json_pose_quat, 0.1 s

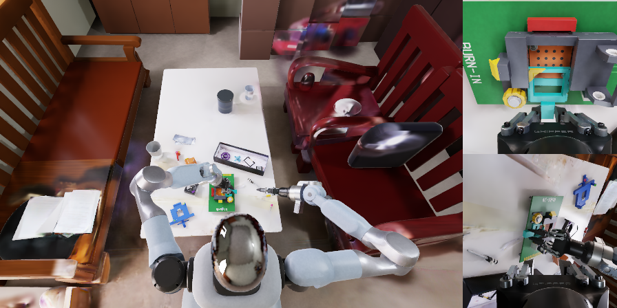R 421 -158 211, 36 71 -61, -21 69 69, 40. L 492 -22 35, -1 -51 -86, 100 -1 0, 22. Camera -90 32 1383, 53 -3 -85, -3 -100 2
{"right": {"position": [0.421, -0.158, 0.211], "rotation": [0.213, -0.024, 0.896, 0.390], "gripper": 0.040}, "left": {"position": [0.492, -0.022, 0.035], "rotation": [0.186, 0.686, 0.677, -0.189], "gripper": 0.022}}

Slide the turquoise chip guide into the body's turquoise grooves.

{"right": {"gripper": 0.041}, "left": {"position": [0.492, -0.016, 0.035], "rotation": [0.184, 0.687, 0.677, -0.186], "gripper": 0.000}}
